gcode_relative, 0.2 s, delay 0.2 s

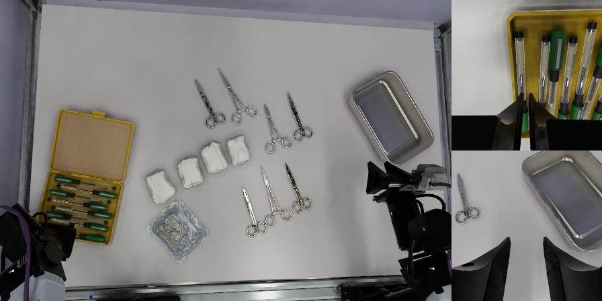R 342 -260 137, 94 0 -35, 0 -100 0, 37. L 187 469 37, 9 30 -95, 98 -20 2, 4. Camera 303 199 850, 10 -13 -99, -1 -99 13

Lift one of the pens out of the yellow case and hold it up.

T1 G91 G1 X0.0 Y0.0 Z0.0 A0.0 B0.0 C0.0 S35.8
T2 G91 G1 X0.0 Y0.0 Z0.0 A0.0 B0.0 C0.0 S4.4
